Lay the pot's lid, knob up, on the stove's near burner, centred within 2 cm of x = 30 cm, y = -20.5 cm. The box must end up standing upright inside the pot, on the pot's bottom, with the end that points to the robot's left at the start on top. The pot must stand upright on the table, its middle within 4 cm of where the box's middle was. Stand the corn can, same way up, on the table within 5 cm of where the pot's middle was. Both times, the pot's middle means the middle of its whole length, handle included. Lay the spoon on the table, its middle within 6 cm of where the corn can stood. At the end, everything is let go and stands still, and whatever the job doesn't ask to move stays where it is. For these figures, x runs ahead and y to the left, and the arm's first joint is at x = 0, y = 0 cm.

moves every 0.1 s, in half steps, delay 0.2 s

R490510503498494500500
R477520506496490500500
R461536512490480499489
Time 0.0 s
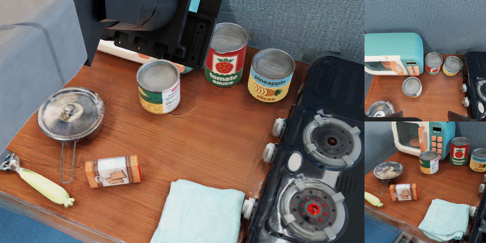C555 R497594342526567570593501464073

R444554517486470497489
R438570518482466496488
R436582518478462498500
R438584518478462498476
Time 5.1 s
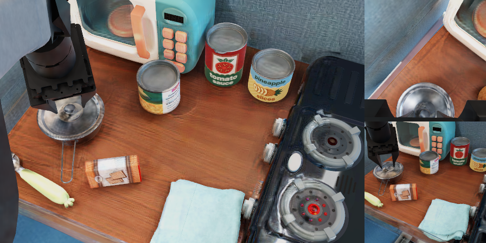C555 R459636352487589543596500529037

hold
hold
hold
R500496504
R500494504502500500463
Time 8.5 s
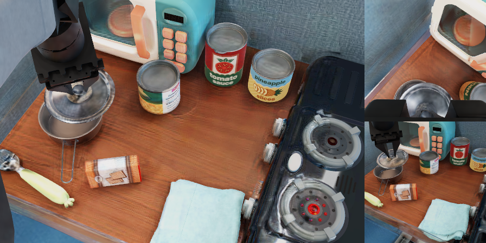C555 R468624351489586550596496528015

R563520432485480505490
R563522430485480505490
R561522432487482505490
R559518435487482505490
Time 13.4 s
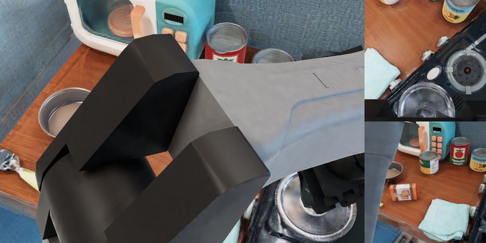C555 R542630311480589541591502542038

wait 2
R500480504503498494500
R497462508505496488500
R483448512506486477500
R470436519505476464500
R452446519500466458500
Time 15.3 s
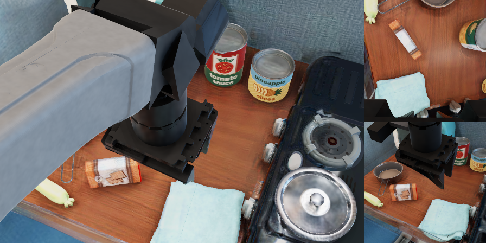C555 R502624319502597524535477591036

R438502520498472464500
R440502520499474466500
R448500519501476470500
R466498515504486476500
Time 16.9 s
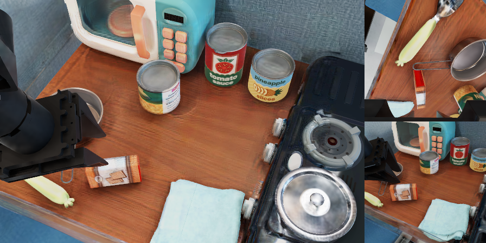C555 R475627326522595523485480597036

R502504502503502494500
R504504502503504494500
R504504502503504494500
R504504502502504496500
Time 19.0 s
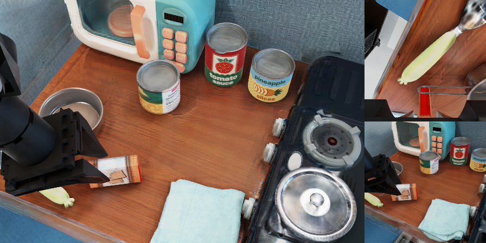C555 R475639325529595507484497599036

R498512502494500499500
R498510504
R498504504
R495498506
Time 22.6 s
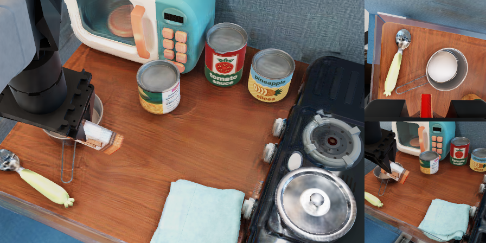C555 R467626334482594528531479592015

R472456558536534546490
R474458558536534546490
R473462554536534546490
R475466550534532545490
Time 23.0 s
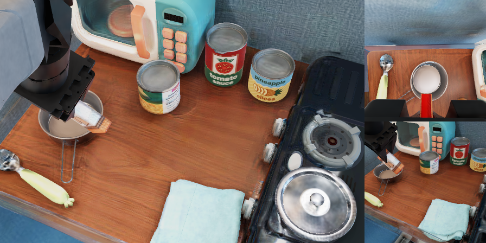C555 R464621341470584545551474582015

R475466550534532545490
R479466550536532546490
R481464550538532546490
R485464551540532546490
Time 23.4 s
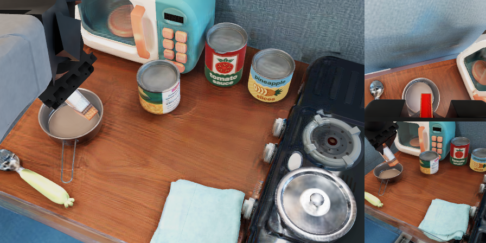C555 R460619347463571560568477570015

R487462551540532546490
R489470547542532544490
R492474541542530544490
R497498530538528542490
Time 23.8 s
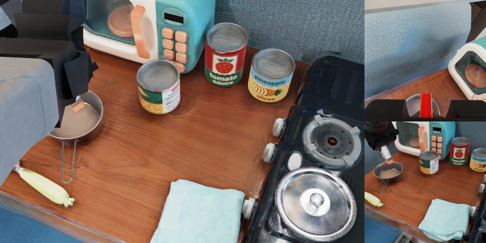C555 R457620352461555574582484556015

R500512522537526538490
R504500518532520527490
R507500515526514521490
R511496515521512514490
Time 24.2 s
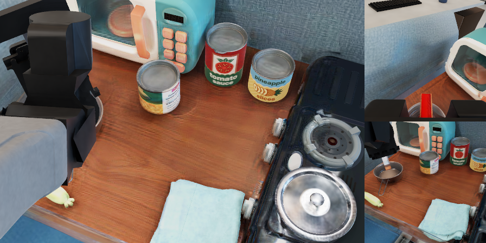C555 R456627352462541583590494544015

R511506509517510512490
R510516501511508509490
R508510501509508507490
R508504501508506505490
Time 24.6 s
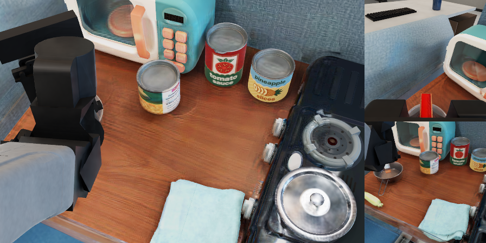C555 R456630353463534586592497540015

R508500501508506505490
R508506499506506505490
R509514493502506504490
R509518491500506504490
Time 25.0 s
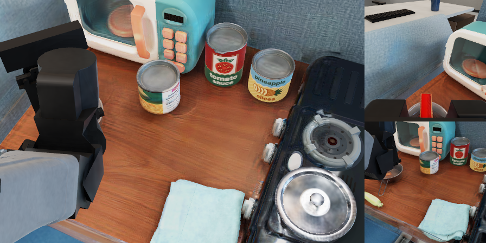C555 R456631353464532587592498539015

R511514493502506502490
R511508495502506502490
R510502497504506502490
R510502497
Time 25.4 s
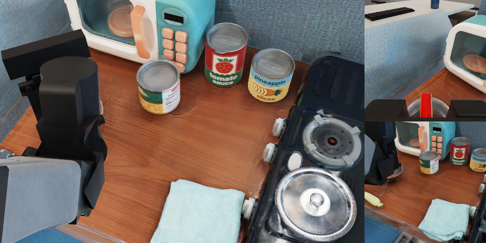C555 R456633353464533587592499539015

R510502497
R508502497
R508500497
R508500497
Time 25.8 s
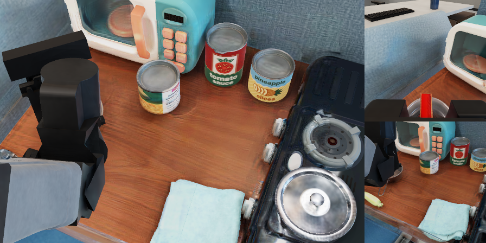C555 R457633352464532588592499538015

R506500499
R504500498
hold
hold
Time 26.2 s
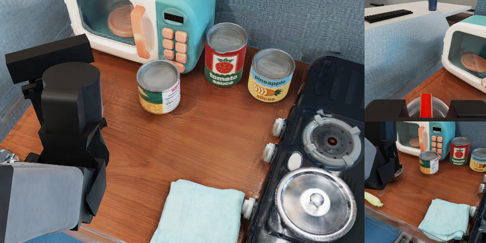C555 R457633352465531588593500537015

R500500500498500500525
R500500500498500500525
R500500500498500500524
hold
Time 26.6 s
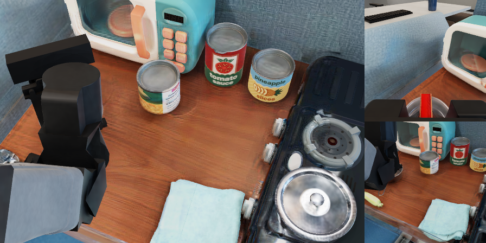C555 R457633352465531588593500537036

hold
hold
hold
R500494502
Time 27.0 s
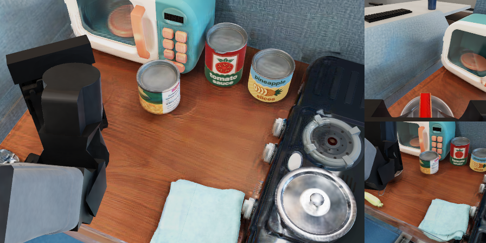C555 R457634352465533588593500536040

R500492504
R500478504508500499500
R502464504512500497500
R505452488508502497500
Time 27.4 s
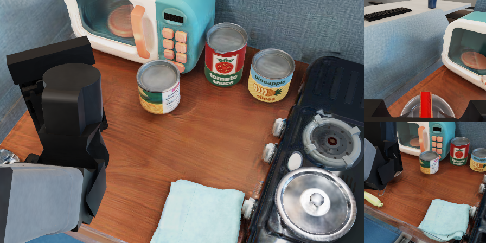C555 R457634352465533588593501536040

R507450471502504496500
R513478449482510498500
R519512433466514499500
R515536445462512500500
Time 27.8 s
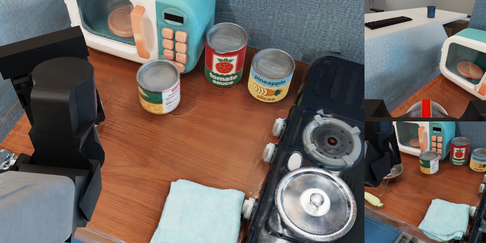C555 R458623349467527591594497535040

R521538448462518498500
R525524452466522499500
R522510464474520497500
R514502479482522496500
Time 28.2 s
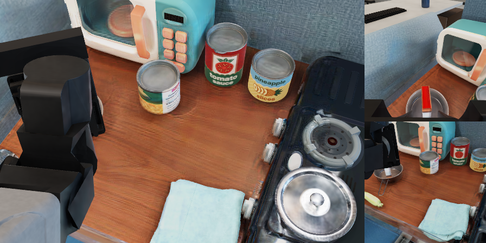C555 R461625341475541588596501527040

R505512490482526496500
R497526494480526498500
R492530499482522498500
R498528504486520499500
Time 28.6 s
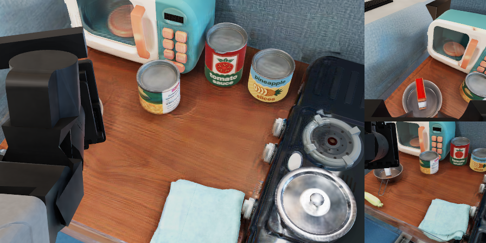C555 R462625339485547587598500518040

R498528504488516499500
R498520504492512499500
R496516504492508499500
R494518503492506499500
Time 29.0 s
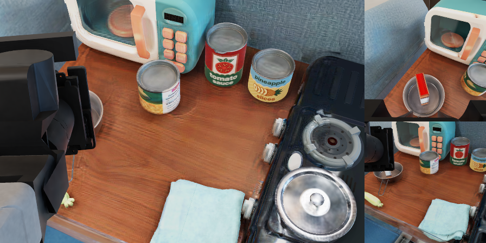C555 R461628339492552585599500510040

R490518503492504499500
R488516503494502499500
R492512503
R495508506
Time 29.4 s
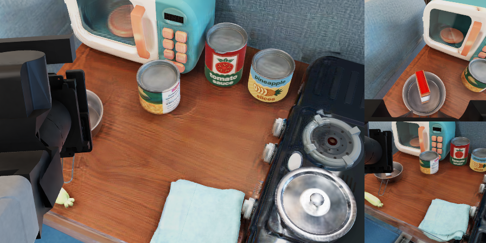C555 R460630339494555583600499508040

R495506506
R495506506
R495504506
R495502506
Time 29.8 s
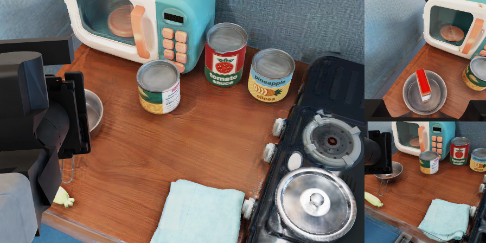C555 R460631339494556583600499508040

R495500506
R495496506
R497496506
R500496504
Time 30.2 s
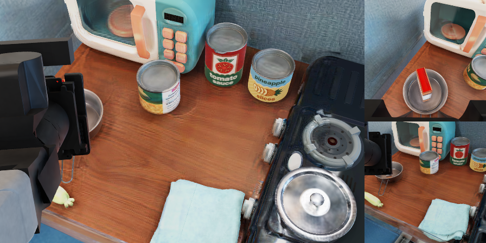C555 R459632339494557582600499508040

R500496504
hold
hold
hold
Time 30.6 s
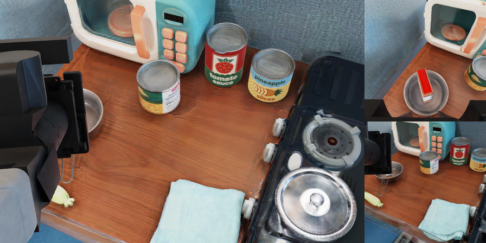C555 R459631340494556582600499508040

hold
hold
R500516496494500499500
R503530494488500499500
R501528494488500499500
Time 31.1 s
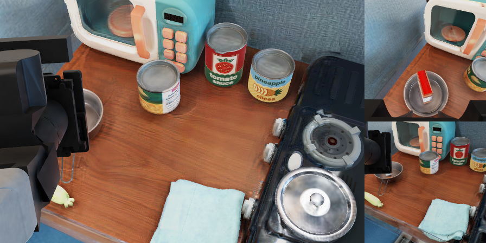C555 R459631340494556583600499508040

R503528494488500499500
R503522494490500499500
R503524494490500499500
R503526492490500499500
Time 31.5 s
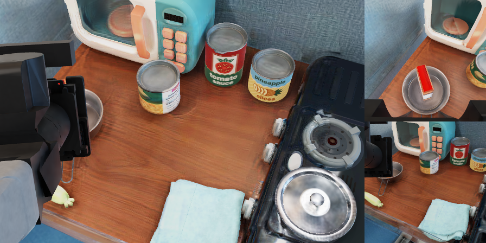C555 R459636339494561579600499508040

R503522492490500499500
R503522492490500499500
R503520492490500499500
R503518492492500499500
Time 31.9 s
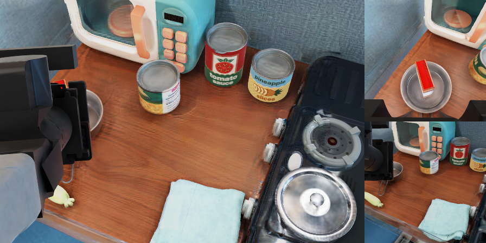C555 R459639339495564576600499508040

R503514494494500499500
R503510494
R503508494
R503506494
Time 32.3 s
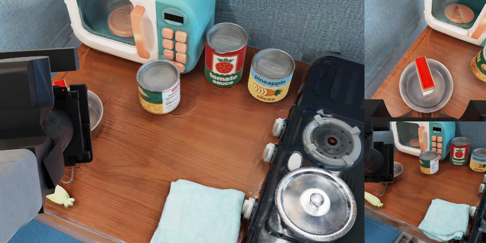C555 R459641339495566575600499508040

R503506494
R503504494
R501504494
R501504494
R501504494
R501504494
R498504496
R498504496
R498504496
hold
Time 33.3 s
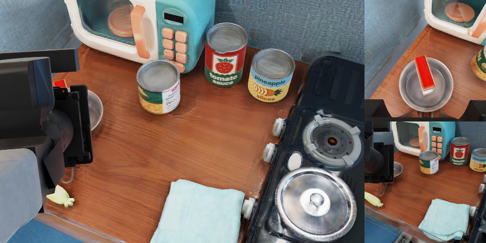C555 R459641338495567574600499508040

hold
R500502498500500500460
R500502498500500500460
R500502498500500500474
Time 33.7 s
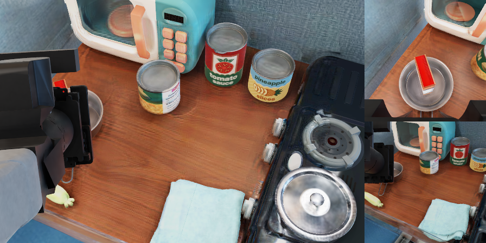C555 R459641338495567574600499508026

R500502498500500500484
R500502498500500500484
R500502498500500500484
R503492494500502500490
R507480493500504500490
R524470478498516500490
R539462468498528500490
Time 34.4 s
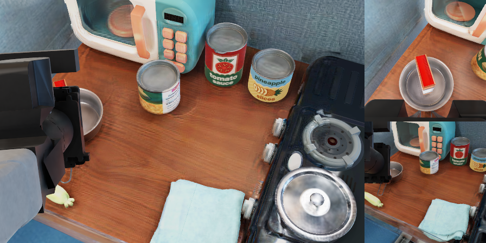C555 R459641337495567574600499508017

R562462464500542500490
R572468465502550498490
R559480476502542498490
R552492477502538498490
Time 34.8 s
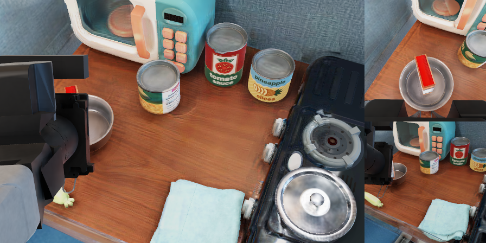C555 R466637331505568573600499494017

R548498479504534500490
R548500481506534501490
R537500488508528499490
R527502495508522499490
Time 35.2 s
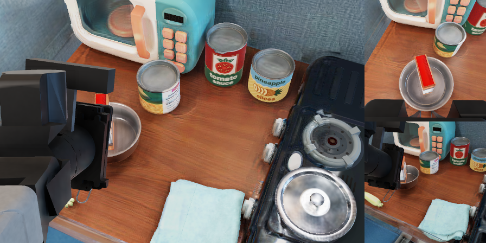C555 R473637327517569570597498477017

R522502500508516499490
R520498506510514499490
R517494512512512499490
R513498509510510499490
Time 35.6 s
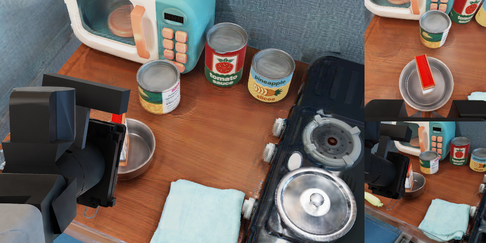C555 R476640324522570568596498471017

R512500505508510499490
R512500503506508499490
R512498503504508498490
R510498503502508498490
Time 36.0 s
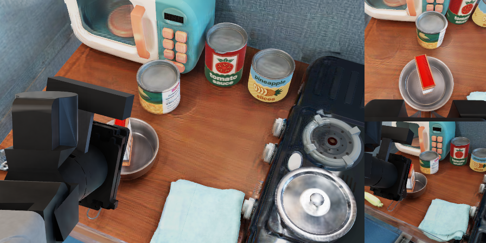C555 R476641324523568569595499469017

R510498503502506498490
R510498503502506498490
R510498503502506498490
R508498503502506498490
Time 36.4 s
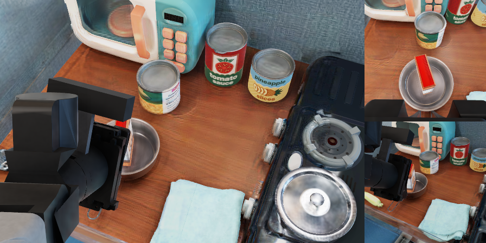C555 R476641324524568569595499469017

R506498503
R504498504
R502498504
R500498504
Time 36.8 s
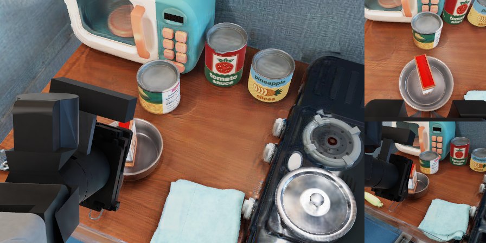C555 R477641324526567569594498466017

hold
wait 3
R500498502502498500525
R500498502502498500525
R498498502502498500524
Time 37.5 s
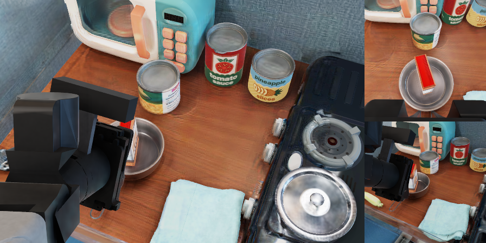C555 R477641325527567569594498466017

hold
R498502496
R498502496
R496502498
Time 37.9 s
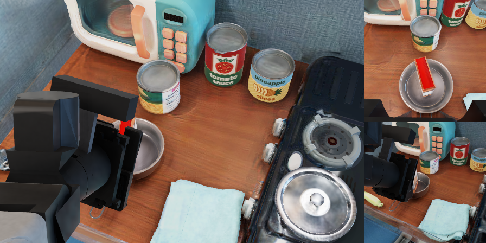C555 R478641325527566570594498465042

R496502498
R498502498
R498486498506500501500
R498470500514500499500
R502446504518496500500
R501432508516494500500
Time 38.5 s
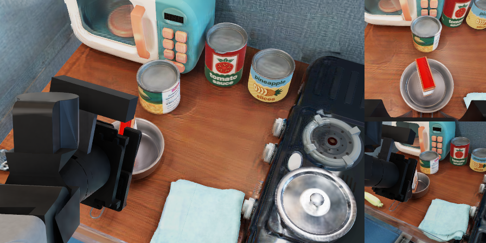C555 R477638326527563573594500466042

R508438521494490501500
R510438539478486502500
R518444562476484502500
R519464568478482500500
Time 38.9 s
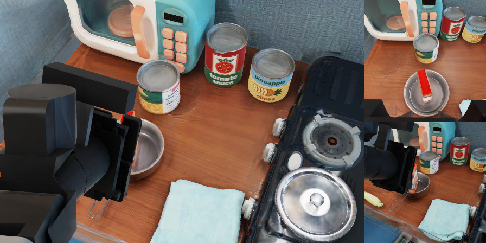C555 R479628329525560576595502468042

R520488564480484500532
R523492571484484500532
R525496575488486501521
R525498569490486501500
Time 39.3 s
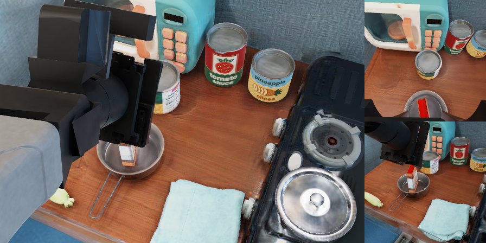C555 R483625341520569570597499474074

R519498554494488501500
R516498546496490502500
R512498539496492502500
R511500535496494500500
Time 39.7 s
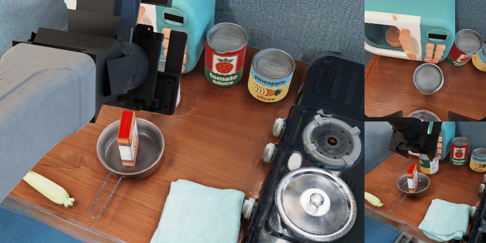C555 R487625349516572568598499479074

R511500531496494500500
R510500525
R508498521
R508498519
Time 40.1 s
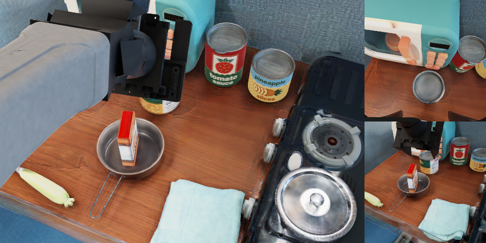C555 R488626354514573567598499481074

R510498521
R512498523496498500500
R510498521
R506496517
